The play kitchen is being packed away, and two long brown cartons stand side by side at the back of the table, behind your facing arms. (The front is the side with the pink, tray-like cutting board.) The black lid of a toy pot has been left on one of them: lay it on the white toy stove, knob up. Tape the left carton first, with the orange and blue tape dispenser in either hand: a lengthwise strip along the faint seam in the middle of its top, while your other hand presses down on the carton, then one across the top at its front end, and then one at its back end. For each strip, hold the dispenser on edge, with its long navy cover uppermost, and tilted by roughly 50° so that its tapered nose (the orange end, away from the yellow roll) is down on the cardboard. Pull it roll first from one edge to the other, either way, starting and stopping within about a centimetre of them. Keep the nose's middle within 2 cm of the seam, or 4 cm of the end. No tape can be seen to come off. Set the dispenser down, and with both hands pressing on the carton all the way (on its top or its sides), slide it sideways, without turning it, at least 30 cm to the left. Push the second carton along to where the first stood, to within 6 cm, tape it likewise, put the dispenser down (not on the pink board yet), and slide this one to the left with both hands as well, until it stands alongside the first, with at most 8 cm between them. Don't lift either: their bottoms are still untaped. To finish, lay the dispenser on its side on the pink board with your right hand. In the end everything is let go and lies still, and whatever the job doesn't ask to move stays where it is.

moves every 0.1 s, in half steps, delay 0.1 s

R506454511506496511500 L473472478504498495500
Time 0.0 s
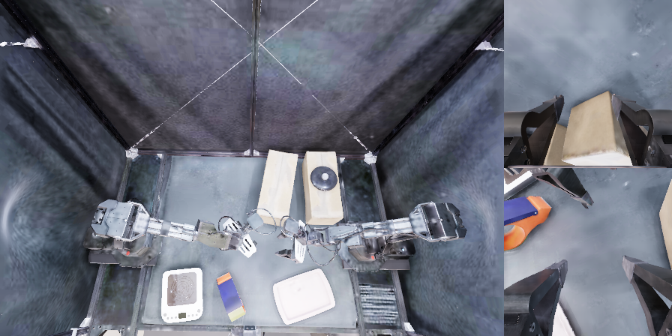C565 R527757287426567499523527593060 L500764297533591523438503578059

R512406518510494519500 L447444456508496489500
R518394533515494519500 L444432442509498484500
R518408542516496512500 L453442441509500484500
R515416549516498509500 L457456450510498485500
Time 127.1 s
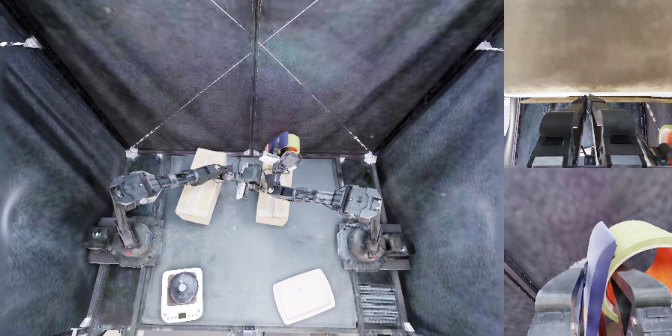C565 R530728393518494598590541486015 L517754344586549487516498599000

R483490507506498511490 L498516492
R487492500506498511490 L498518492
R490490498507498512490 L501516493
R492490498507498512490 L498518492
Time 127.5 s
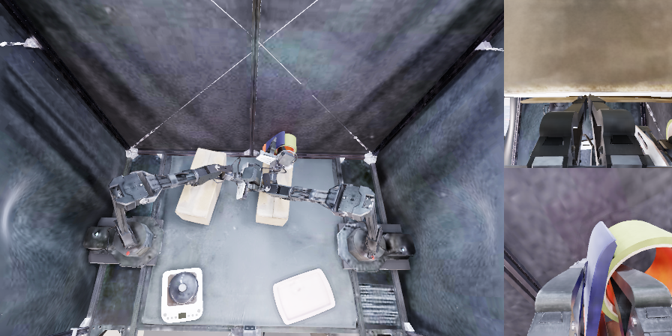C565 R529731394518493598590541486015 L517754344586549487516498599000

R492496498506496511490 L498518492
R492496498503496510490 L498516492
R492500498500498509490 L498516492
R494506497499498507490 L498516492
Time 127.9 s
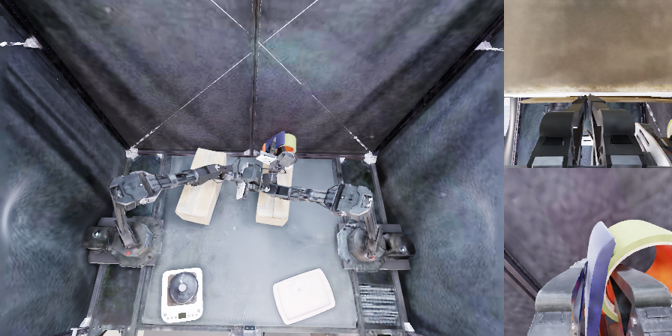C565 R529731394518491598589543487015 L517754344586549487516498599000

R491512496499498507490 L498518492
R491518496499496507490 L498518492
R492516498498496508490 L498516492
R491516496497496506490 L499516494
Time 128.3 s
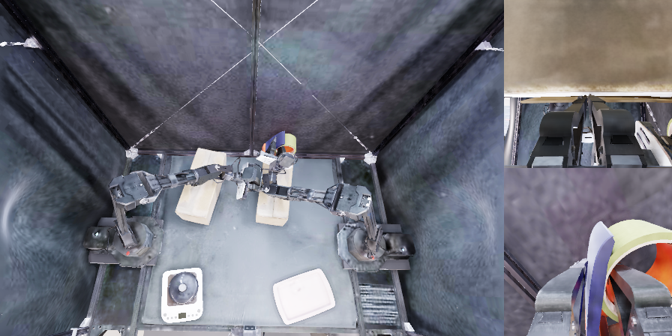C565 R529731395519489598589545488015 L517754344586549487516498599000

R493514495496498505490 L499516494
R490514494496498505490 L498518492
R492512493496498505490 L498518492
R490514494496496505490 L498518492
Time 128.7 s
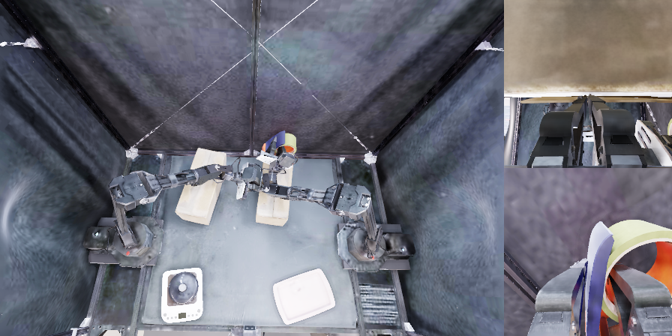C565 R529731395519489598588545488015 L517754344586549487516498599000

R492516493495496503490 L498518492
R492514493496496505490 L498516492
R490514494496496505490 L498516492
R492512493494498506490 L498518492
R492512493496498505490 L498518492
R492514493496496505490 L498518492
R492514493495496503490 L498516492
R490514494493496504490 L498516492
R490514494493496504490 L498518492
R490514494495498503490 L499516494
R490514494495498503490 L498518492
R490516494495496503490 L498518492
R492514493493496504490 L498518492
R488502495493496504490 L498516492
R482492496495498503490 L498516492
R484502495495498503490 L501516493
R486512494496496505490 L498516492
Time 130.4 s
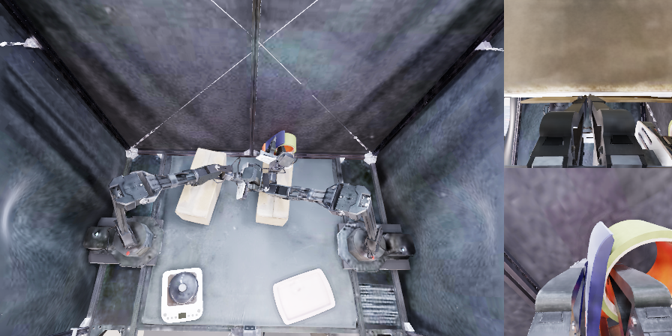C565 R529731395519489598589544487015 L517754344586549487516498599000

R501510497499498507490 L498518492
R513510502501502506490 L498516492
R537506496503506505490 L498518492
R552506488504506503490 L498518492
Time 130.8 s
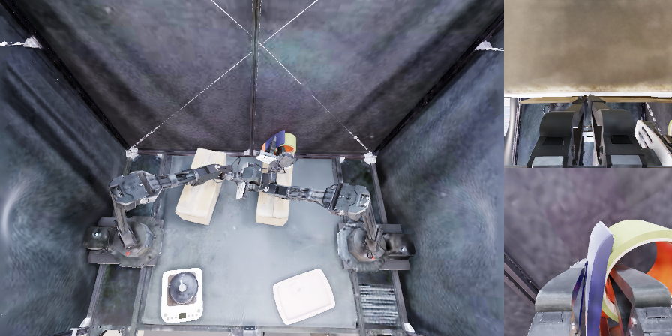C565 R530731394519487597588546488016 L517754344586549487516498599000

R575502483503508501490 L498518492
R590500481503512501490 L500518491
R568500486501510502490 L498518492
R569498488501508502490 L498516492
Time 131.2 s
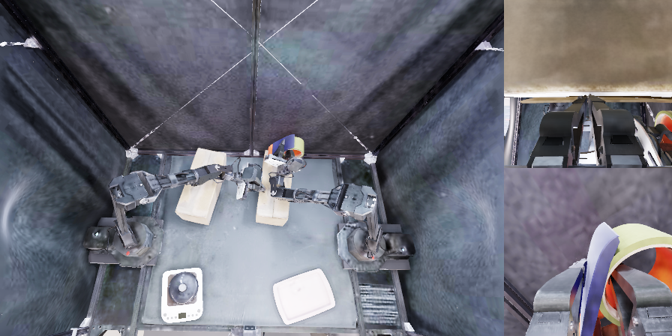C565 R541732391523484596588546487017 L518754344586549487516498599000

R578498485503510501490 L498518492
R568498491501510502490 L498518492
R570498492499506503490 L498518492
R580500489 L498516492
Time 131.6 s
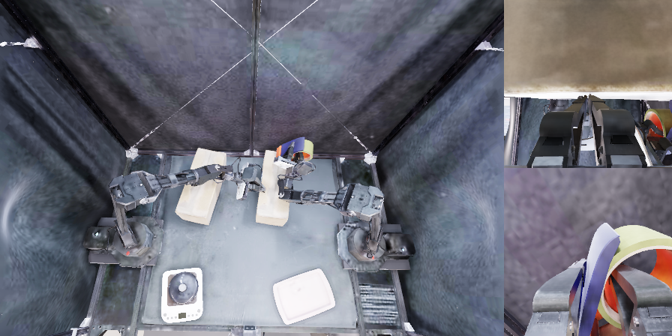C565 R550732389525483595588545485018 L518754344586549487516498599000

R564498493 L500516491
R561500495 L498520492
R562500494 L498518492
R558500494 L498518492
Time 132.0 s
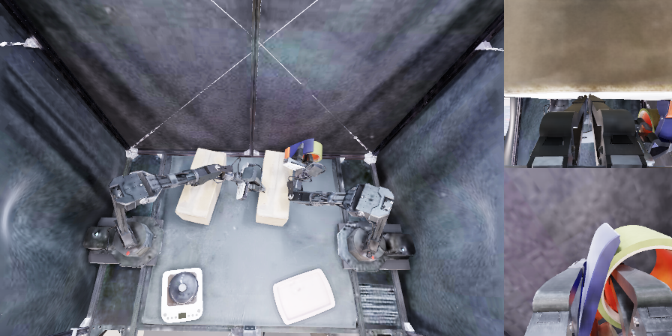C565 R560732387525483595588546485018 L518754344586549487516498599000

R550500496 L498516492
R533490498 L498516492
R520480499 L498518492
R508452498 L499518494
